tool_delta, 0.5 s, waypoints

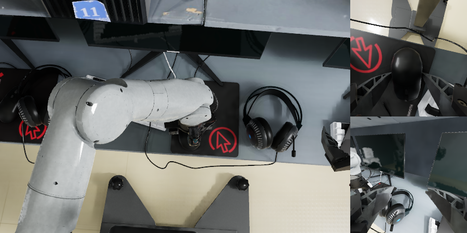R 401 788 233, -29 28 91, 95 -2 31, 79. L 44 1031 298, 0 100 0, -99 0 -14, 67. Camera 1052, 0 95 32, 100 0 0

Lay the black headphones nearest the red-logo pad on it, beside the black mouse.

L499501502500499501512
